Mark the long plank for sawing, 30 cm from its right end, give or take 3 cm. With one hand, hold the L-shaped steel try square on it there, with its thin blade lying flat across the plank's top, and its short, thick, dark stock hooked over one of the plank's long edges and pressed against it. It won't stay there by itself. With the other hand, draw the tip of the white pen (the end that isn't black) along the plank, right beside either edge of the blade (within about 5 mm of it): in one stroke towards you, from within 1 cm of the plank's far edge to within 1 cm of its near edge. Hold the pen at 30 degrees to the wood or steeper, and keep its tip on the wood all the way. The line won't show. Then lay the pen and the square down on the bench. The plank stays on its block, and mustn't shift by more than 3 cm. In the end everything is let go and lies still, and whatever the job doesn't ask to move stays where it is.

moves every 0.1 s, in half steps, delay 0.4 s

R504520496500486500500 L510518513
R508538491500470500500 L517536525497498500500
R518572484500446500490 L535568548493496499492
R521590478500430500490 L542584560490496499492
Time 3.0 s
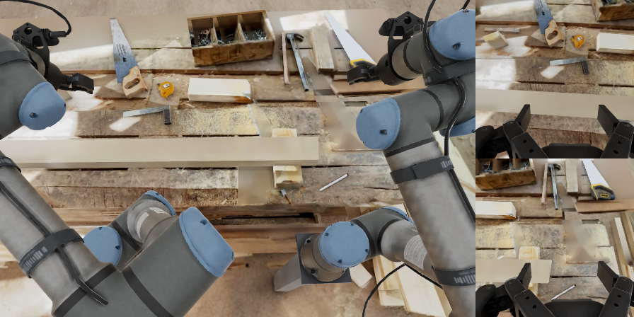C561 R589644392498586551600500505088 L395651385498589546600498507088

R528612474500418500484 L553602574490496499487
R526614473500414500494 L555606576490496499494
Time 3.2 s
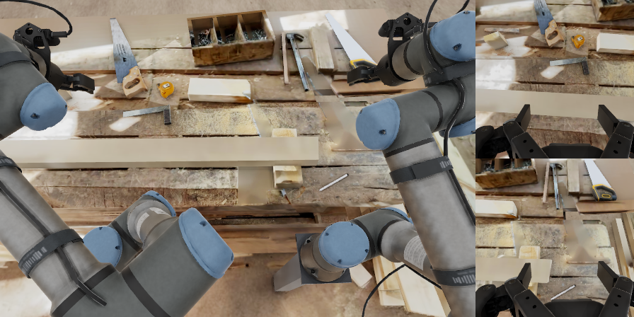C561 R589646392495586551600500510088 L396653386498589546600498507088

R529616473500412500487 L556610577490494499488
R528616471499412499493 L555610576490494499493
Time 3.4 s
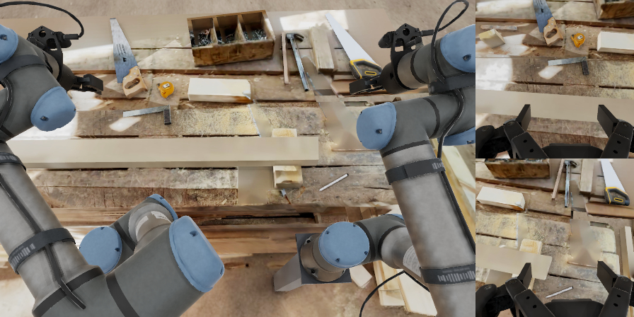C561 R591653390486586549596500527082 L399659390498590544600498508083

R529618470499412499486 L555608578489494500488
R529618470500412500493 L556610577489496500494
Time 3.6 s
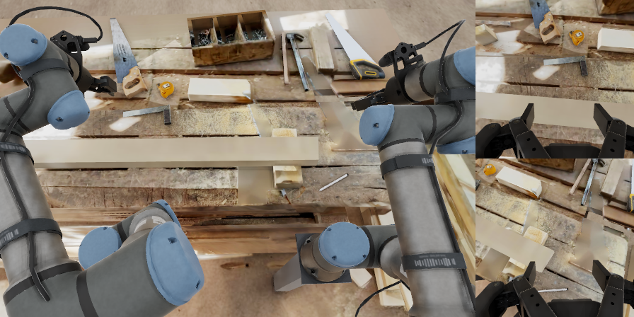C561 R593663388474586544586500552074 L404668397497591542600498509076

R531618471500412500487 L556608577489496500488
R531616471500412500493 L555606578492494500494
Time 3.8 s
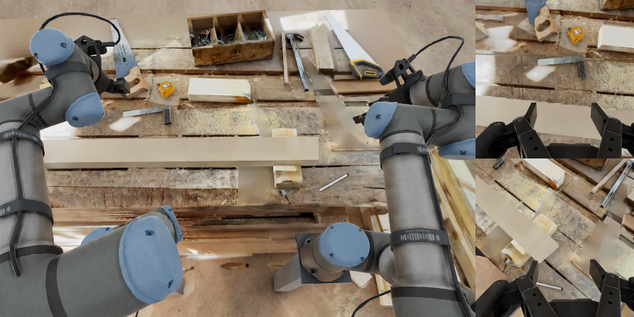C561 R596673385463586535568500573067 L409678404497592539599498511070

R531614471501414499487 L553606577492494500488
R531614471500414500493 L555608576492494500494
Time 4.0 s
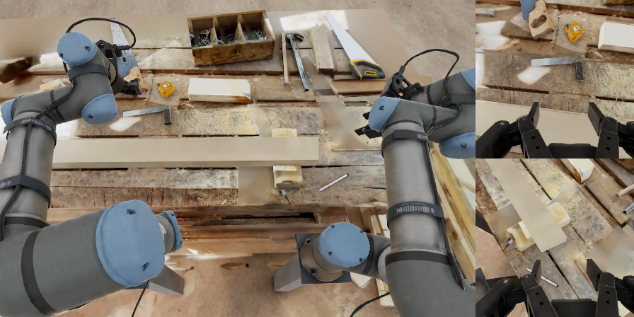C561 R598684382455586523545500589060 L414688411496593535599499513064

R522618471500420500488 L546608564493496499491
R515624470499426499495 L540608556493496499500
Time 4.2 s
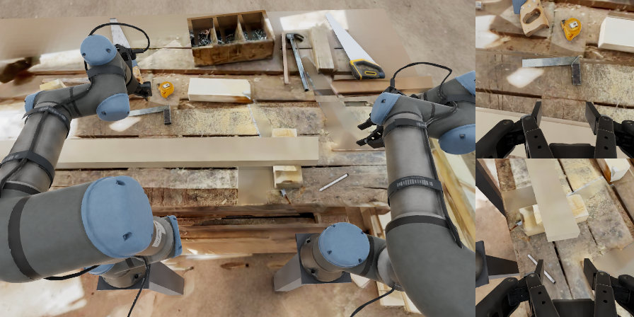C561 R601695380450586509518500598053 L419698418496595532599499514058

R495618470500452500494 L523608534
R481610473500472500500 L514606522
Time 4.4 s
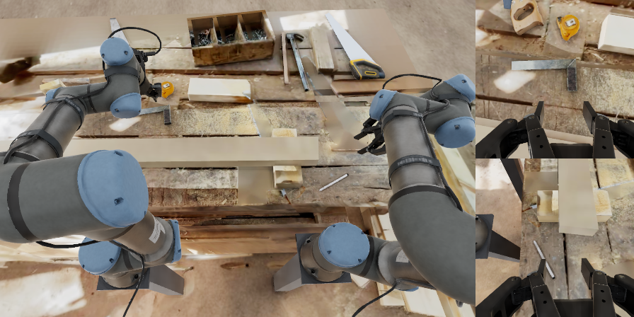C561 R604705377450586496491500600047 L424708425495595530599500516051

R473588479500492500500 L504592507
R471574483 L503578503
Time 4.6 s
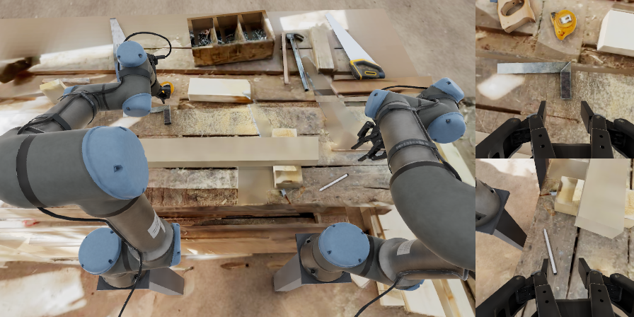C561 R606716374453586483466500594040 L428718431495596527598500518047

R484540490 L501544499
R491516494 L501520499
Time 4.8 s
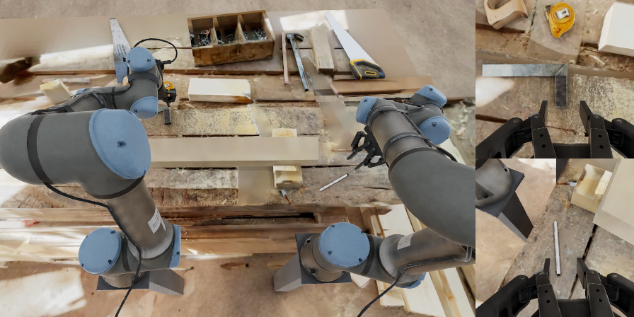C561 R605727372456587476452500588037 L430727434495596526598500518045

hold
hold
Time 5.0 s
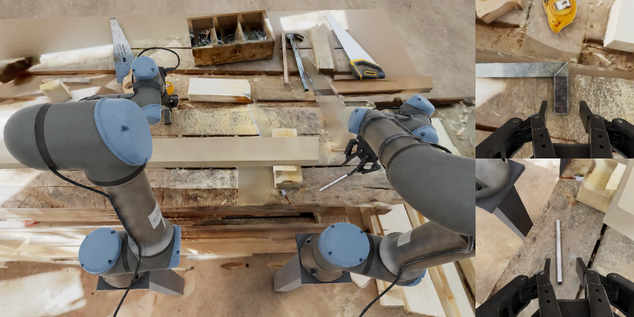C561 R603735370457587475450500587037 L430735435495596526598500518045

hold
hold
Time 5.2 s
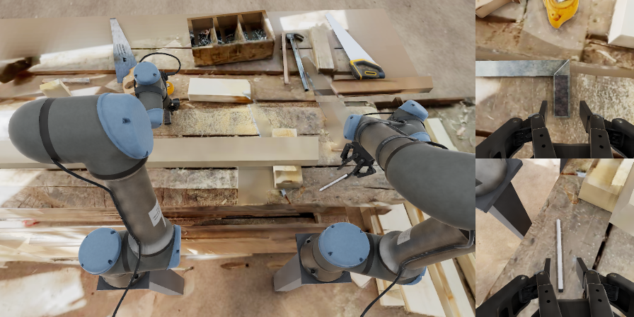C561 R601739369457587475450500587037 L430739435495596526598500518045

R487510493 L500512497
R474520483 L500524497
R457532472500500500491 L500534497500498500494
R453534468500500500491 L500534500500498500494
R463534475500500500491 L500526500500498500495
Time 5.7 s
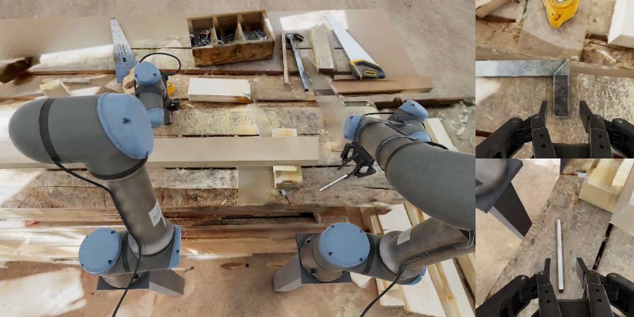C561 R601739369457587475450500587037 L431739435495596526598500518045

R479530485 L500520500
R493526496 L500510500
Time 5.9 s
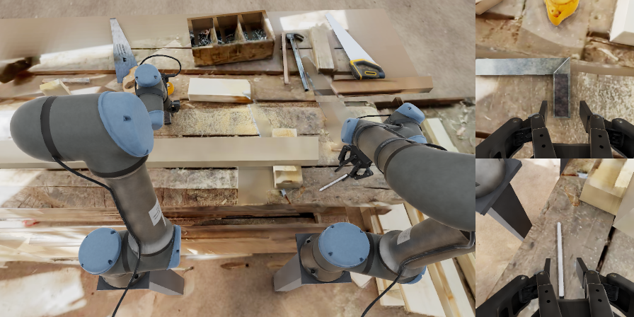C561 R598741367457587475450500587036 L431742434495597526598500519045

R497522497 L500504500
R499514499
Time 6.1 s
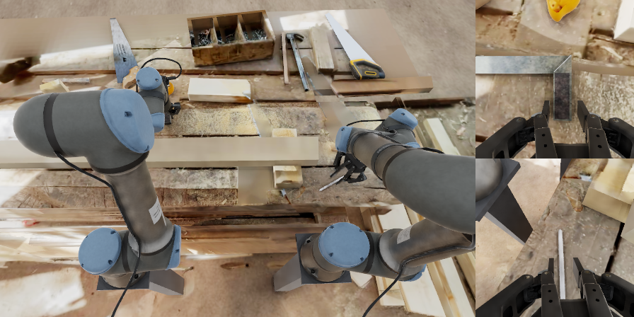C561 R594744364457587475450500587028 L431745434495597526598500519040

R499506499
hold
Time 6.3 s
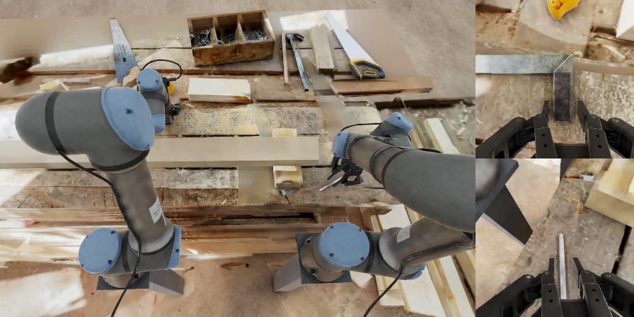C561 R593746363457587475450500587027 L431746434495597526598500519040

hold
hold
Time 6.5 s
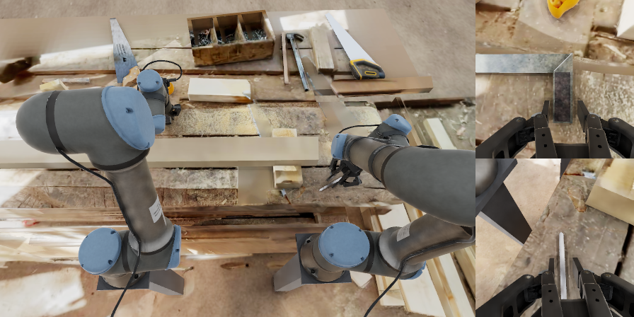C561 R593748363457587475450500587027 L431747434495597526598500519040

R500502500500500500473 L500500500500500500470
R500502500500500500473 L500500500500500500470
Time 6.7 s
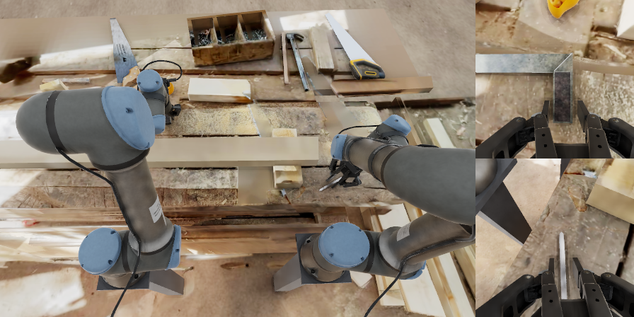C561 R593749363457587475450500587027 L431747434495597525598500519040

R500502500500500500476 L500500500500500500472
R500500497500500500493 L500500500500500500482
R500500497500500500494 L500500500500500500483
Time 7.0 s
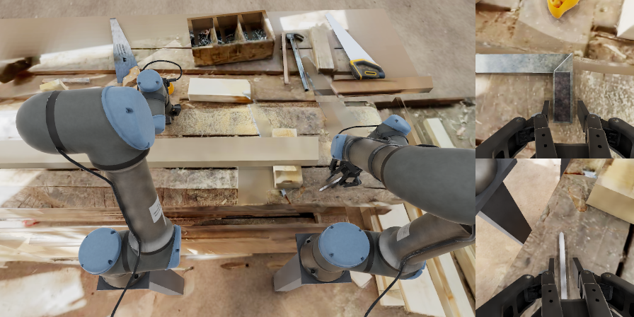C561 R592749363457587475450500587026 L431747434495597525598500519038

R500500497500500500494 L500500500500500500483
R500480500 L500478500
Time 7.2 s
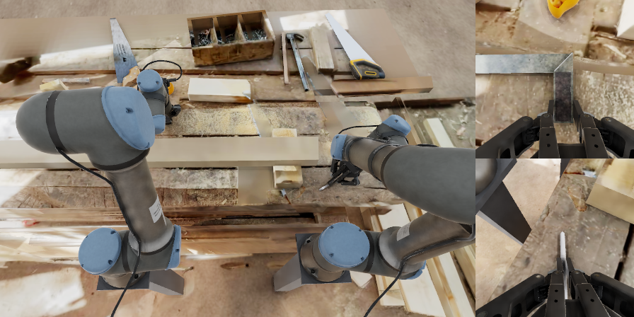C561 R593749363457587475450500587007 L431747434495597525598500519027

R500458500 L500456500
R500418503 L500416500
R500398503 L501396501500502500490
R499380504 L522392477500520500490
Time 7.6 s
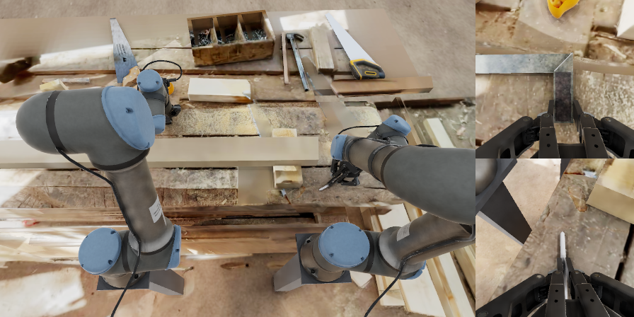C561 R592749363457587475450500587006 L431747434495597525598500519027

R499378504500502500494 L542404454501538501490
R479380513493514493494 L567438420501560501490
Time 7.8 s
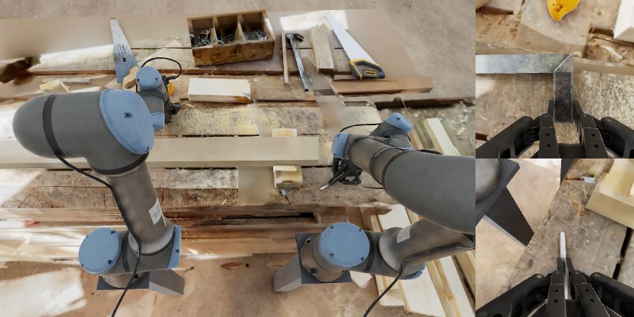C561 R592744362457587475450500587006 L431742434495597525598500519027

R462384522484526488494 L578466405501570501490
R431418534473544476494 L589492394500578500490
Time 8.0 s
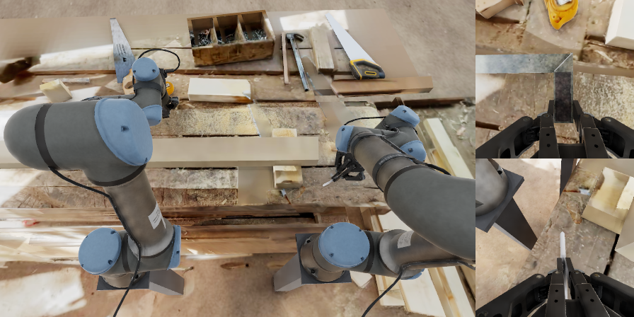C561 R592734362457587475450500587006 L431732434495597525598500518027

R414448542467554471494 L589496394501578501490
R399482547463562467494 L589498394501580501490
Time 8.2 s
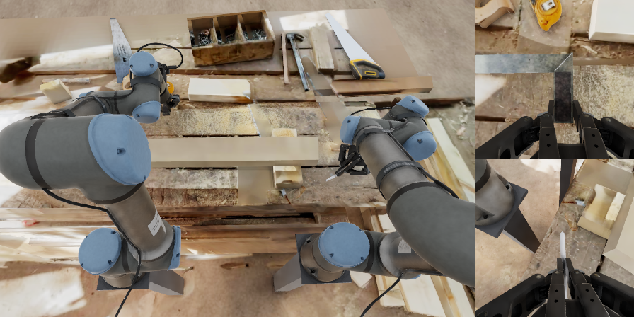C561 R592723363457587475451501587006 L435724429499597526600500504027

R400492548463562467494 L589498394501580501490
R399500547461564468494 L589500394501580501490
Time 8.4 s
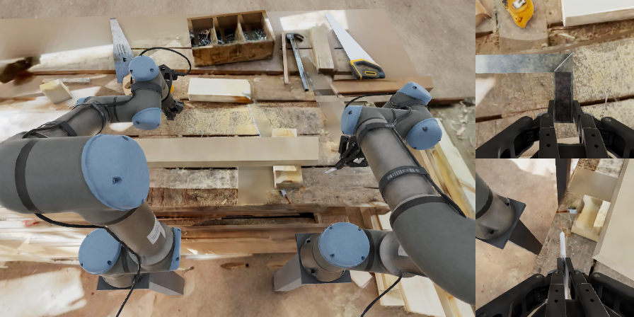C561 R588714365459587473460509591006 L443722420504597525598501481027

R397498548461564468494 L589500394501578501490
R397498548461564468494 L588500393501578501490
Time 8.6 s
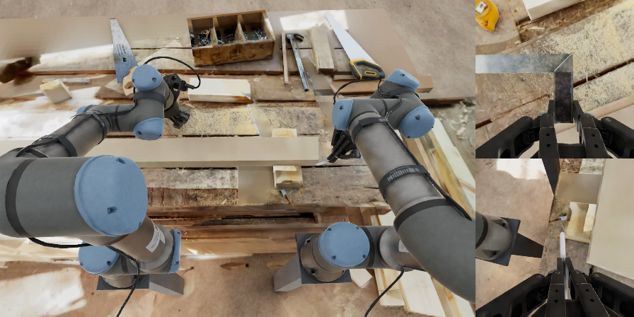C561 R579710369462588471479523595006 L451722410510597524591501458027

R397498548463562467494 L588498393500578500490
R399498547463564467494 L585500395500576500490
